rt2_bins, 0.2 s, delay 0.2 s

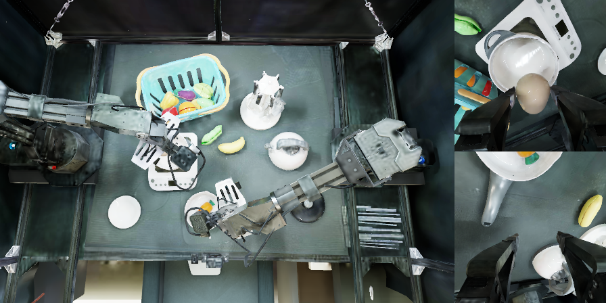R -140 -61 106, 31 -6 -95, 89 37 27, 49. L -5 152 142, 0 3 -100, -85 53 2, 44. Camera -197 -25 908, 23 -1 -97, 0 -100 1

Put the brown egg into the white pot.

0 128 128 128 128 128 128 47 131 126 127 128 128 128 255
